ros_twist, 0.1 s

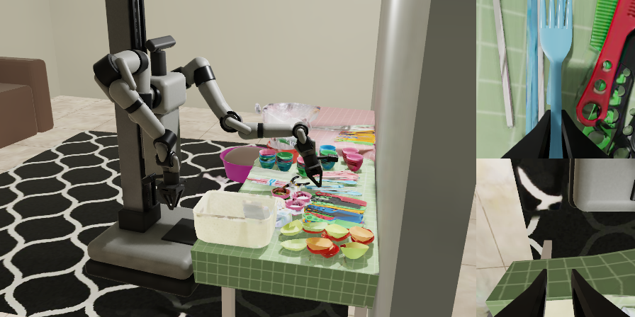R 168 -282 79, 0 -1 -100, 1 100 -1, 21. L 599 190 34, 37 0 -93, 22 -97 8, 9. Camera 910 -1657 821, -32 88 -34, 94 34 0

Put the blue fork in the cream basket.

right_twist: {linear: {x: 0.000, y: 0.000, z: 0.000}, angular: {x: 0.00, y: 0.00, z: 0.00}}
right_gripper: {position: 0.021}
left_twist: {linear: {x: -0.003, y: 0.018, z: 0.011}, angular: {x: 0.12, y: 0.01, z: 0.00}}
left_gripper: {position: 0.004}
